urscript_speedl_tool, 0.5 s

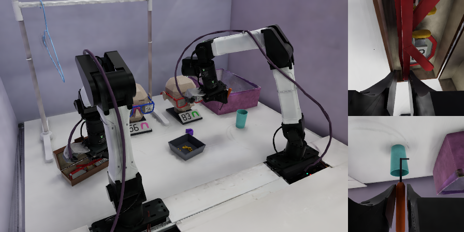R 204 465 960, 26 95 18, -33 -8 94, 13. L -233 582 735, -7 99 8, -72 -11 68, 17. Camera 610, 0 49 87, 100 -1 0

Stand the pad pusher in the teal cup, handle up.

speedl(in_tool([-0.066, -0.007, 0.040, 0.02, -0.25, -0.12]), a=5) # right
rq_move(255) # right
speedl(in_tool([0.000, 0.002, -0.003, -0.01, 0.00, 0.00]), a=5) # left
rq_move(212) # left
